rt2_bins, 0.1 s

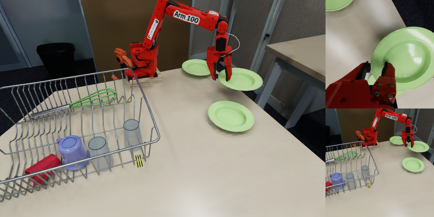R 135 224 75, 7 10 -99, 51 85 12, 22. Camera 562 -98 382, -72 22 -66, 28 96 1

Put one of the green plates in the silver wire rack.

0 133 118 131 129 128 116 255
